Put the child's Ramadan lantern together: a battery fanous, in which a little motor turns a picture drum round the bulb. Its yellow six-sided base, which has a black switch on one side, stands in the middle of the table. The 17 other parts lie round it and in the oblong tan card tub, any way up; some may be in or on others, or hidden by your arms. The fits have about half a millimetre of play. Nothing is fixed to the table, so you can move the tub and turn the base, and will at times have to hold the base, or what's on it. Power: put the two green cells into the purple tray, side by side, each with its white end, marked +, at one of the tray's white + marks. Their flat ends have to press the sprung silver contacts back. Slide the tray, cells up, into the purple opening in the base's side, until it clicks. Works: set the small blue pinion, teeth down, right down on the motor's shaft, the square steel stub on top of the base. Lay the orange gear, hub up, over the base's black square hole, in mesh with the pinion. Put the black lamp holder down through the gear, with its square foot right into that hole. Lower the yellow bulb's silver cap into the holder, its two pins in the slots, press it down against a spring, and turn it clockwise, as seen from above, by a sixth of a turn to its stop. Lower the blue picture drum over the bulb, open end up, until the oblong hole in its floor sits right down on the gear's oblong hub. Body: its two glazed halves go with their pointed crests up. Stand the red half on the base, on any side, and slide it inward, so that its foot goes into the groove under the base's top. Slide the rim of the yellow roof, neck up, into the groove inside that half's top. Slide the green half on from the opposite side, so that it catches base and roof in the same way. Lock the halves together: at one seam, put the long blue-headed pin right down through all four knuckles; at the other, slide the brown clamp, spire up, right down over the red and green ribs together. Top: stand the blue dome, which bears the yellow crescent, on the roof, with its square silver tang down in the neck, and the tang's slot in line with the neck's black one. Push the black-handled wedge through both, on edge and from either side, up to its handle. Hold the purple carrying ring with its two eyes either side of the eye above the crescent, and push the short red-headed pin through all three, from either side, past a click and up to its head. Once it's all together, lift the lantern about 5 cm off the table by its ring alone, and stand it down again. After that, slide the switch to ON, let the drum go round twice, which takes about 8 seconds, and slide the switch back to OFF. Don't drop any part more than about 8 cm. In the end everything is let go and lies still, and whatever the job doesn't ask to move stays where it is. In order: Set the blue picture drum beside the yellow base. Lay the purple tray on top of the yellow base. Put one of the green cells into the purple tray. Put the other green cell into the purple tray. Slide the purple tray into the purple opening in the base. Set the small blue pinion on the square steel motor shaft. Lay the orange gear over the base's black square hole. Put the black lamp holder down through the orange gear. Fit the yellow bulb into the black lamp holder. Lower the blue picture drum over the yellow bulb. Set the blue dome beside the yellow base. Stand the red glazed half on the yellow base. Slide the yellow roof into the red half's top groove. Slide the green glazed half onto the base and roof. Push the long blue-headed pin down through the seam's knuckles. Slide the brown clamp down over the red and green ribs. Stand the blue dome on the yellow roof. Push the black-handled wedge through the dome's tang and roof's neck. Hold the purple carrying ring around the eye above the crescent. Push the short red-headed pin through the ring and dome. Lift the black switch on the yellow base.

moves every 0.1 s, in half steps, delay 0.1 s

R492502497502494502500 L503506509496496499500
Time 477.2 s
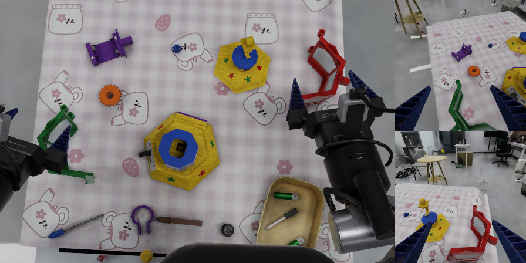C577 R557698323486526596599501514104e578690193 L430698304528555579595499468103e403674187

R487506494502488502500 L504510515492494501500
R474516484503478505500 L511518532486488500500
R463518478505470507500 L513528545480482499500
R459526475505466507500 L522532554478482500485
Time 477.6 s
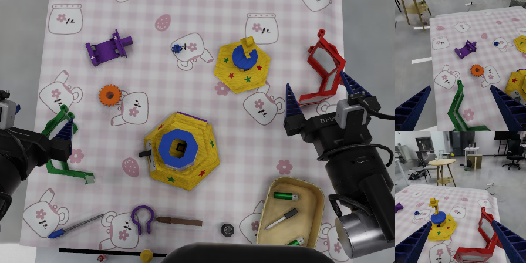C577 R553698321473521594596504526104e588685192 L430702309521562575597496476103e403678198

R455526475507464507500 L521534558476480500485
R454530472505464505500 L523534560474478500477
R452530472505464505500 L521536560474478500485
R448528469507462505500 L523536560476480500477
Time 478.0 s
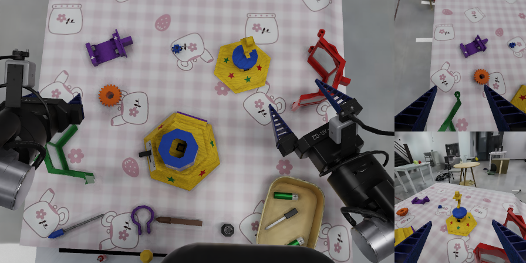C577 R544702317451515586587507548104e606672197 L432709319510574566599494492081e405682219

R447532467508462503500 L521536558474478500484
R443534467506464501495 L519536556474478500477
R441532466506464499495 L518534553476480500484
R461522478504476499500 L513524534484486499492e517474561
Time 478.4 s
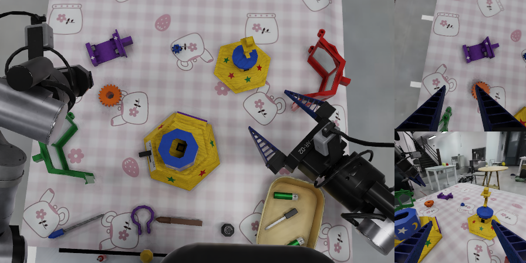C577 R531708309427508568568506573101e616661215 L437717332500587550599494512048e414681244

R463522480503480496500 L509520530486488500488e512470553
R448524471503476494500 L506526535482486501489
R446524471503476494500 L512524536482484501494
R446524471499480494495 L511522532484486501500
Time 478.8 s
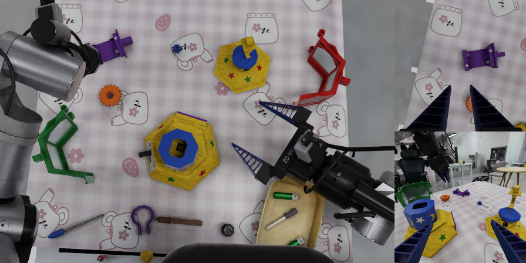C577 R522712304418508556556503582100e615661224 L439722338496591540598495521034e419676256

R442526468497480491495 L509520530484486499500
R439526466500480490500 L507520530486486500500e533458550
R461516480501488494500 L505514521492492501500e517468533
R465514480497492493500 L500508510494496501500
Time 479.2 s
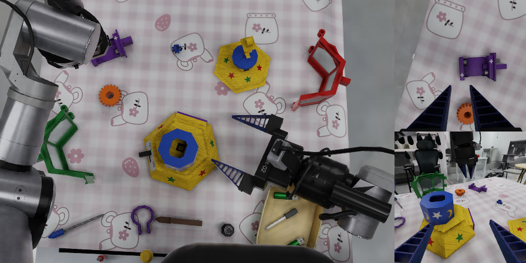C577 R510718297411514543543500590095e612662231 L441726345492595529595498532033e427669267

R461518480495490491500 L501506508494496499500
R459512477497490493500 L505506509496496499500
R470510483499492494500 L503506507
R474508484499494496500 L503504505498498500500
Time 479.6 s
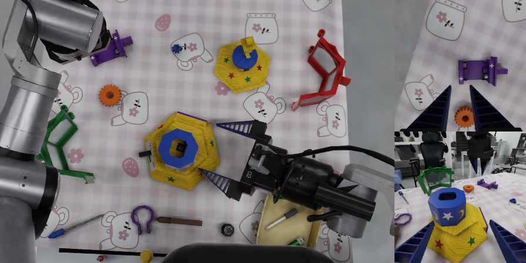C577 R503721293409520537538500593095e610663235 L441728347491596525594500534033e430665270

R481506491499496496500 L501502504
R483506491
R485504492498498498500
R487504492
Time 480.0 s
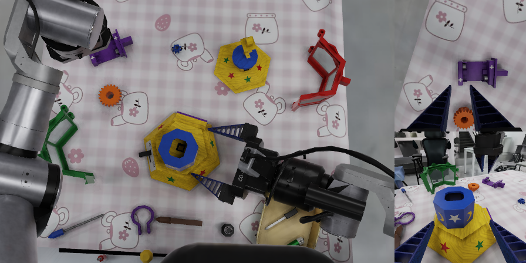C577 R499723292409523535536500593095e609663237 L441728348491597524594500535033e430664271

R489502494498496498500
R489504494 Le493490503
R491502494 Le491490505
R491504492498498498500 L496498499
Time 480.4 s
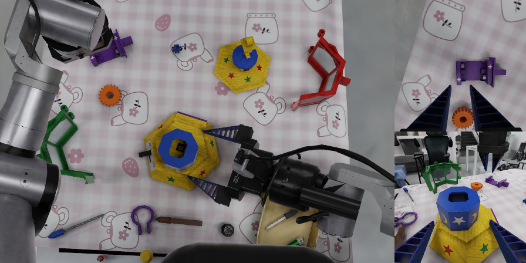C577 R498723291409525533534500594095e608663238 L442728348492597524594499535033e430664271

R493504495
R496500497
hold
hold
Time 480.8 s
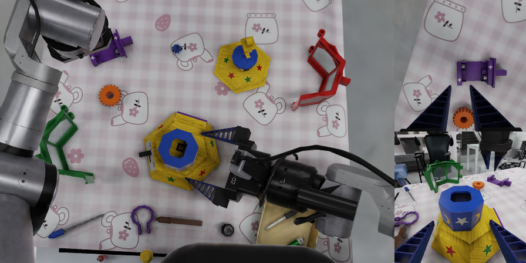C577 R497724290409526532533500594095e608664238 L442728348491597525594500535033e429664271

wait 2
R489502502
R483504505
R474506510500498500500
R474508510
R478506509
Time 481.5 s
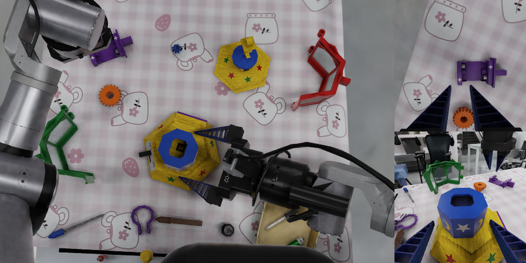C577 R493724291409526531533501595095e605665240 L442728348491597525594500535033e429663271

R485506508
R487506506
R487506506
R489504506
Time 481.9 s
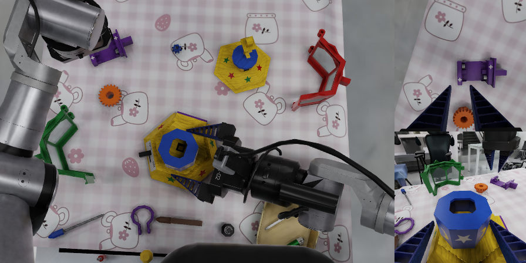C577 R489725292408526531532501595095e603667242 L442728348491597525594500535033e429663271

R489504506
R493504503
R493502503
R493502503
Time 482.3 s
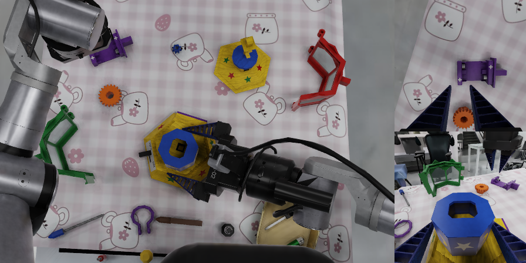C577 R487726293408526531532500595095e601668243 L442728348491597525594500535033e429663271

R496502501
hold
R500502502500500498460
R500500502500500498460
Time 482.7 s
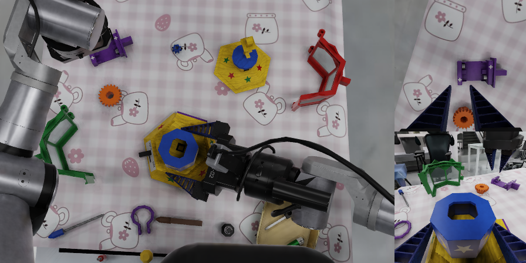C577 R486726293409526531532500595095e600669243 L442728348491597525594500535033e429663271

R500498500500500500460
R500498500500500500460
R500500500500500500460
R500500500500500500460
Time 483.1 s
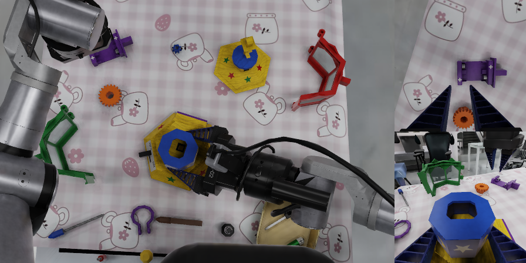C577 R486726293409526531532500595074e600669243 L442728348491597525594500535033e429663271

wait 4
R500492500
R500484500
R500468502
R501454504
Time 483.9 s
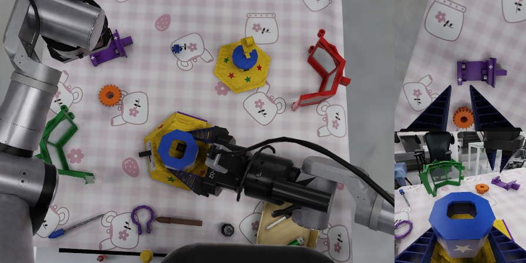C577 R487725293409527531532500595074e601668243 L442728348491597525594500535033e429663271

R509452506493504493490
R517458507486508486490
R521462505483508481490
R528468504479510478490
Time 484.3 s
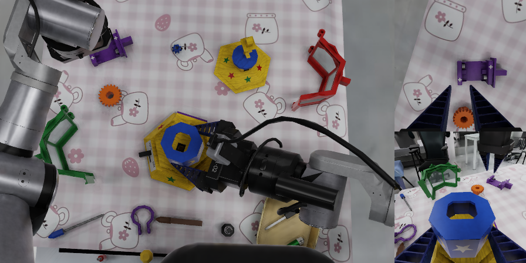C577 R489718294412534532536504593074e605660246 L442728348491597525594500535033e429663271

R530474505477510476490
R526480502478510474490
R524486504478508474490
R522492503478508474490
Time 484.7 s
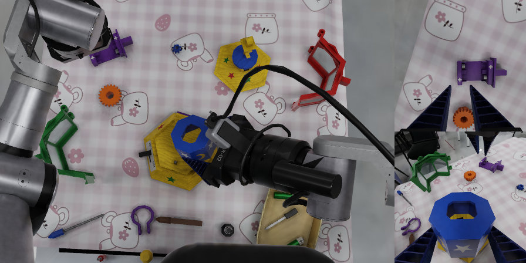C577 R496713295424558531546514588074e606643255 L442728348491597525594500535033e429663271

R525496508478508472490
R522498503478506472490
R523498508480506471490
R523498508478508472490
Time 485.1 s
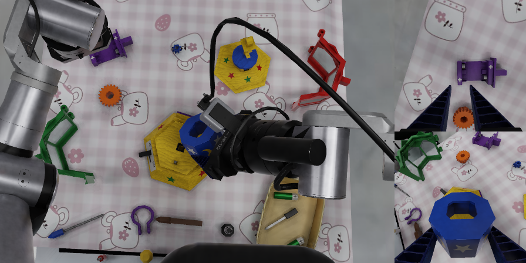C577 R501713295438575524554518582074e601632263 L442728348491597525594500535033e429663271

R525496510480508473490
R526498512480508471490
R527498510480508471490
R526496512480508471490
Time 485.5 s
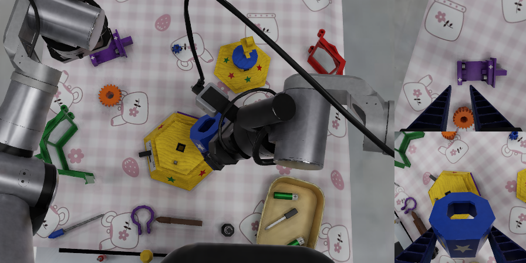C577 R508714296460591512564519575074e591624270 L442728348491597525594500535033e429663271

R526496512480510471490
R526496512482510471490
R531496511482510471490
R535498512482512471490
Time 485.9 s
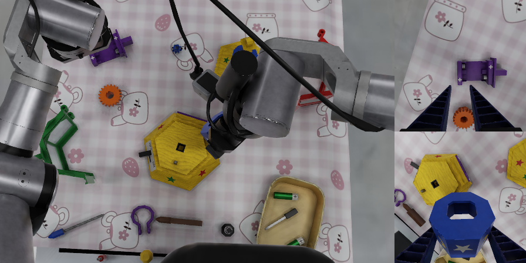C577 R514713297479598501571515569074e582622275 L442728348491597525594500535033e429663271

R539506512482512471490
R541514511482512471490
R541534511486512475490
R537546510489510482490
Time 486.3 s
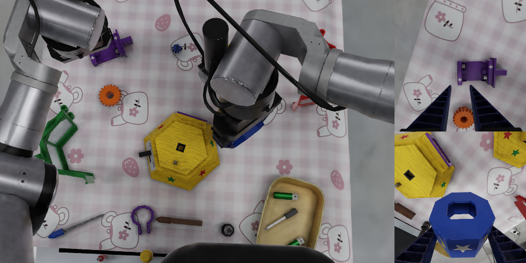C577 R523716299503599487580506560074e570625279 L442728348491597525594500535033e429663271

R534544505490508486490
R521536505493506491490
R516532503495504493490
R512528500497502495490
